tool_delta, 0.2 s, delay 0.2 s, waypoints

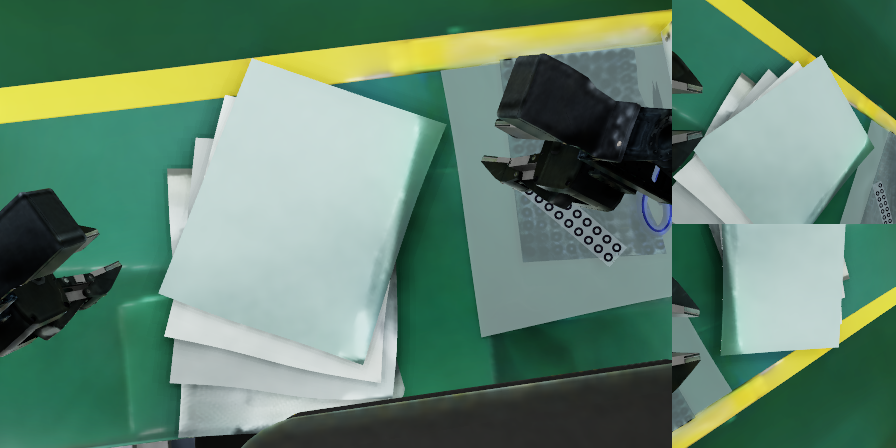R 155 725 194, -47 84 27, 36 -9 93, 28. L -215 726 94, 40 84 37, 58 8 -81, 29. Camera 896, 0 99 17, 100 0 0

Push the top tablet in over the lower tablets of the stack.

R511472495513493482481 L505490494488493517480
